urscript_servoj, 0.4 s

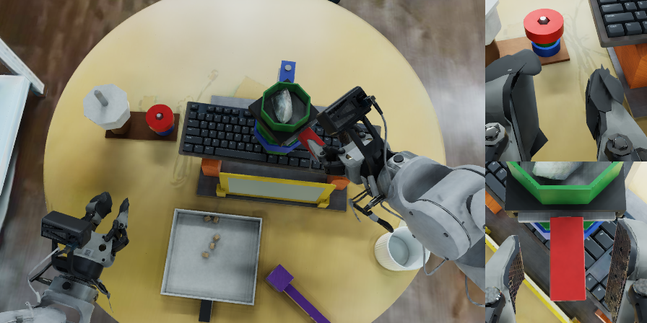R joints -17 -35 23 -115 -14 10 45, 485 -74 315, 56 60 -58, 73 -68 0, 49. L joints 75 -9 -15 -132 13 46 49, 335 275 217, 98 -12 -17, -12 -99 0, 23. Camera 221 22 918, 31 5 -95, 16 -99 0
servoj([-0.2986, -0.6115, 0.3984, -2.0093, -0.2502, 0.1703, 0.7800]) # right
rq_move(151) # right
servoj([1.3091, -0.1533, -0.2632, -2.3049, 0.2223, 0.8004, 0.8592]) # left
rq_move(206) # left

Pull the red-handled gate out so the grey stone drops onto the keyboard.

servoj([-0.3116, -0.6207, 0.3845, -1.9961, -0.2697, 0.1679, 0.7594]) # right
rq_move(149) # right
servoj([1.3125, -0.1597, -0.2633, -2.3065, 0.2172, 0.8089, 0.8647]) # left
rq_move(204) # left
